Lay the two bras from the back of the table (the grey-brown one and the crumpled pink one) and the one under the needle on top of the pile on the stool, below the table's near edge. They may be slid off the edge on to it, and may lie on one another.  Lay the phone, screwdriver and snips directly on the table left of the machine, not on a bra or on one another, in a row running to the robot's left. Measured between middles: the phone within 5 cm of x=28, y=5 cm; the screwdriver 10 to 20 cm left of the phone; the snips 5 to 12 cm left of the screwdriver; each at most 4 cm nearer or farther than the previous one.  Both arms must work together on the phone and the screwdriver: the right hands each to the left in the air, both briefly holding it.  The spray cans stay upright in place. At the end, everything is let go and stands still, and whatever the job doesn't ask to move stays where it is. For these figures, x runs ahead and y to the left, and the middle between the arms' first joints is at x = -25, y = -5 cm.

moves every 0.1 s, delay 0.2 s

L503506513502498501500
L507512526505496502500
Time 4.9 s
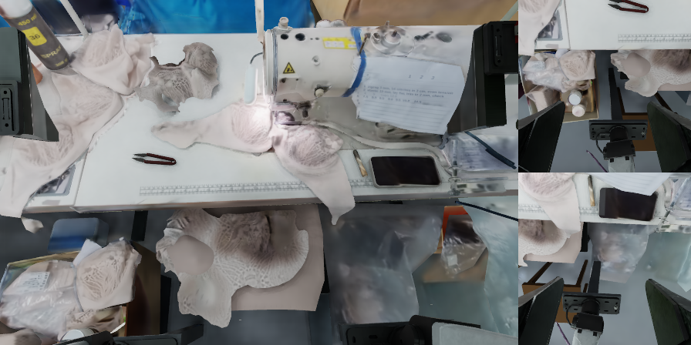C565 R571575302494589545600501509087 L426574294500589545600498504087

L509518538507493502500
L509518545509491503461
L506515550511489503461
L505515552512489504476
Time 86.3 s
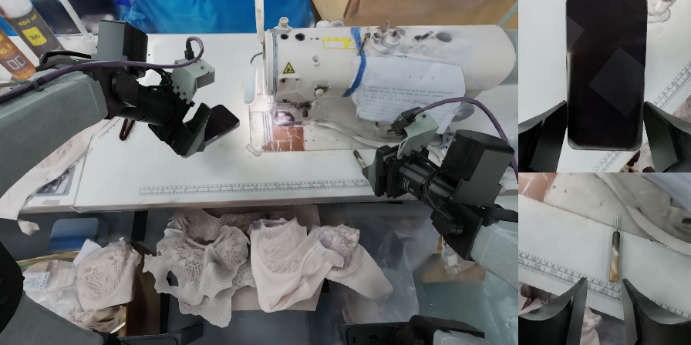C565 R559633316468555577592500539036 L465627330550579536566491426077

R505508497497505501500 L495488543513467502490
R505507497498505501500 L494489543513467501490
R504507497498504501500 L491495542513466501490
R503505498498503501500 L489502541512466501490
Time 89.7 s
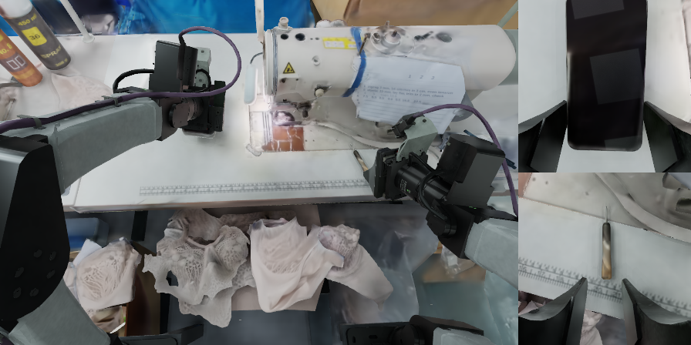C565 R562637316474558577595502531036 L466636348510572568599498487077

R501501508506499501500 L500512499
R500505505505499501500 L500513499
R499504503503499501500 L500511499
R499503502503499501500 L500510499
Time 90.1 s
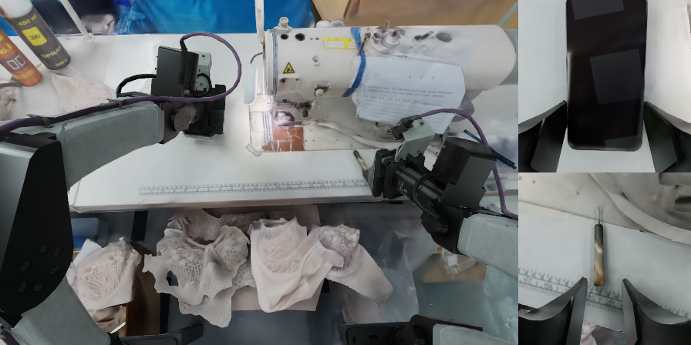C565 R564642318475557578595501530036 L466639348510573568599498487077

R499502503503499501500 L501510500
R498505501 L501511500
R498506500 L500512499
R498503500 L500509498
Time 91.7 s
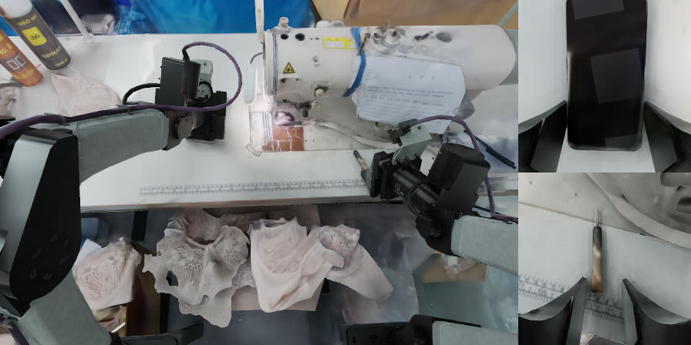C565 R564644320474553581595500531036 L466643348510572568599498487077

R499503498 L501502498
R499503498 L500502498
R499503498 L500502498
R499503498 L500502498
R500503498 L500502499
R500503498 L500502499
R500503498 L500502499
R500503498 L500502499
R500503498 L500502499
R500503498 L500502499
R500503498 L499502499
R500503497 L500502499
R500503498498500500464 L500502499499500500514
R500503498498500500464 L500502499499500500511
R499503497498500500482 L500501499500500500510
R499503497498500500489
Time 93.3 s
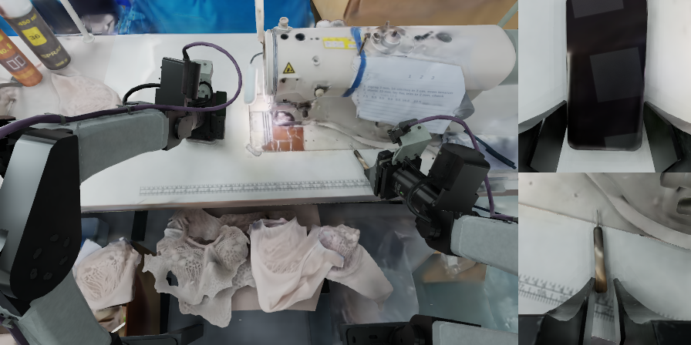C565 R564644320474553581595500531015 L466644348510572568599498487081

R500503497498500500490
R500503497498500500490
R500503497
R500502498
R500502498
R500501498
R500501498
R500501498
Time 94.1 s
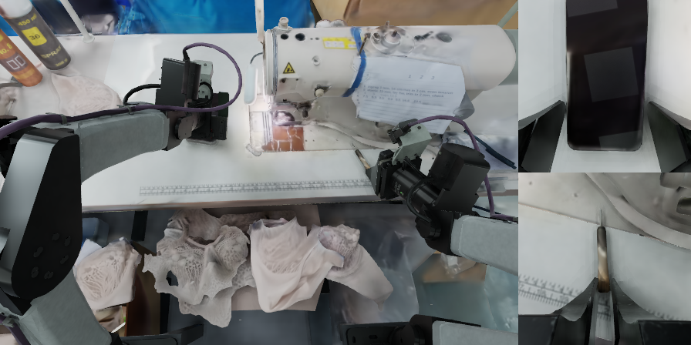C565 R564644320474553581595500531012 L466644348510572568599498487086

R500501498
R499501499
R500502498
R500501499
hold
R499501499
R500501499
R500501498
R500493499 L500493499
R500485499 L500485499
R500477499 L499478499
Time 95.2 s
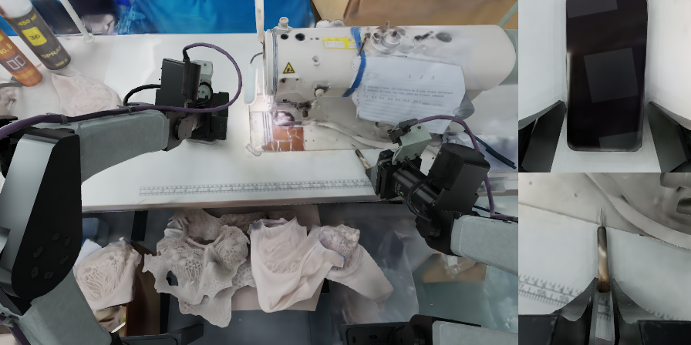C565 R564644320474553581595500531012 L466644348510572569599498487086

R501469503 L499472499
R501462508505500499490 L497461500
R501456514509500498490 L495450504502501500500
R487456517515494494490 L498447504504507499500
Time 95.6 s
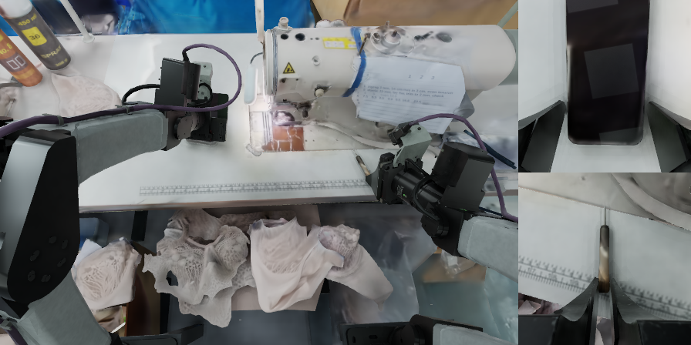C565 R563643315472561575595505531011 L466644346509575566599498488086

R474458520521489491490 L502450502506514498500
R463461520524484489490 L505460496505521498500
R463465519526484487490 L508469492504525498500
R478466522526490489490 L508478492503521498500
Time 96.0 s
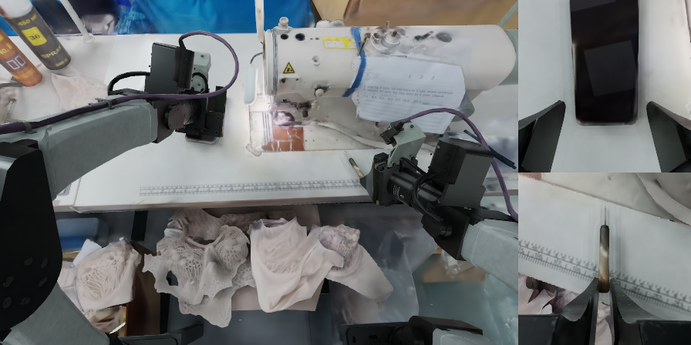C565 R556640312467562571592505539011 L466635345514574566598498482086

R477462526529490489490 L509482489502522498460
R473458529532489490490 L510483486502524498460
R477456530531491492490 L508482489502520499465
R473455529531489493490 L508480488503521498488
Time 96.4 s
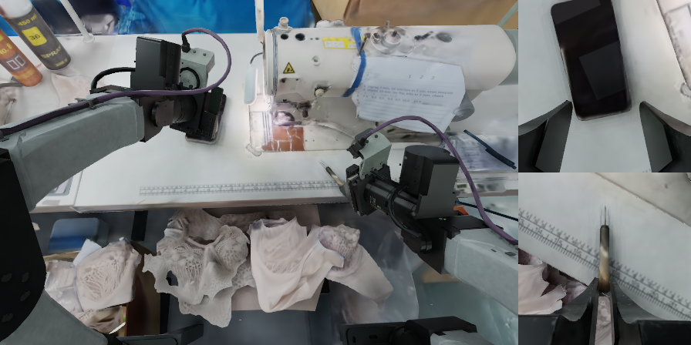C565 R545642308460563567584496554011 L467632342527574562593497463059

R469455529532488493490 L510479487503523498493
R474456529530491494490 L508480489503520498500
R469458527530489495490 L508480487503521498500
R466460527530489494490 L509480485503524497500
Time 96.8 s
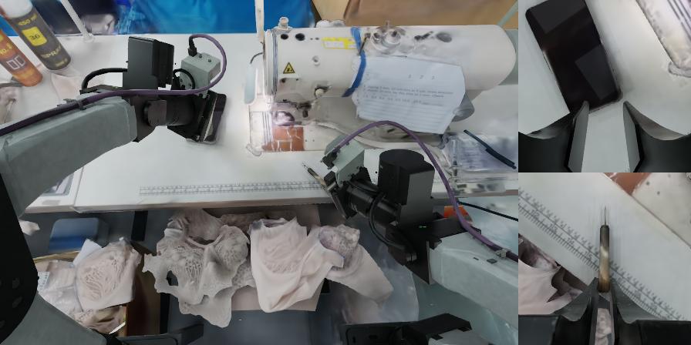C565 R535641307453559565573485566011 L469631339538574556585496447036

R471462526528491496490 L508480488503520497500
R466461525528489496490 L509478488503522497500
R463457526530488497490 L510476487504524497500
R468457527528491499490 L509475491504520497500
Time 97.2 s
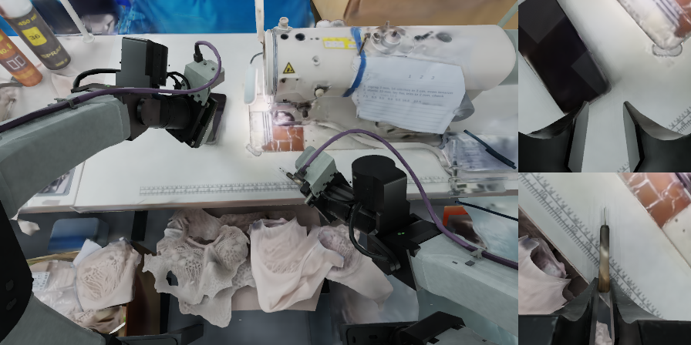C565 R526641306447558562560474575011 L471631335548574547574495433036

R461454527529489499490 L510472492505521496500
R457451530531488500490 L511470492506523496500
R461450532530491502490 L509471494505520496500
R456448531530489503490 L509473492505521495500
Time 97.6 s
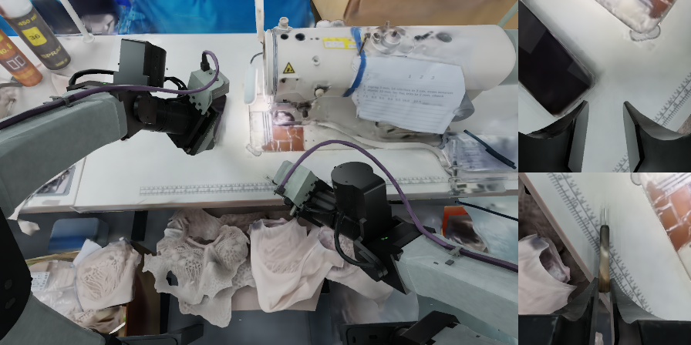C565 R518642303443558558546465581011 L473631331556574537560494420036

R452446531531488502490 L510475489504524495500
R457447530529491504490 L508478491503519496500
R467448530526495507490 L507481495502514496500
R466450529526494506490 L508485491500516496500
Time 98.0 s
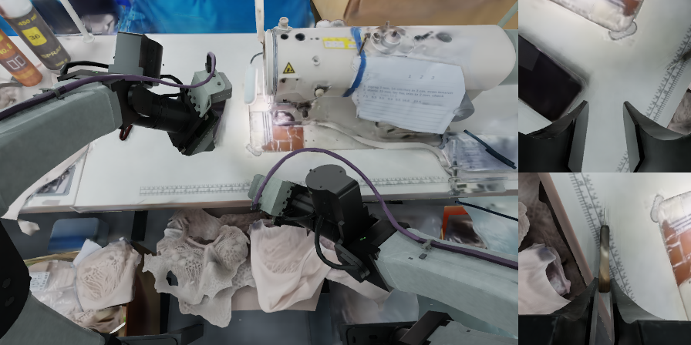C565 R510643302439558554532456584011 L474628328562572529547495412036

R454450527527489504490 L509485488500521496500
R455450527526490505490 L508487490500518496500
R466450527524495508490 L509490486499520496500
R479453527521499510490 L510492481497523496500
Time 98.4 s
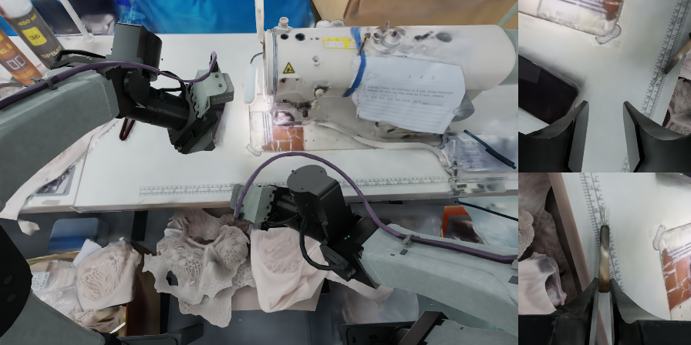C565 R503642302436558550520449584011 L476625326566571522533498406036

R482454527519501511490 L511490480497527495500
R482454526518501511490 L512489478497529495500
R482454526518502511490 L513489474496529495500
R482456525517502511490 L513489471496530495500
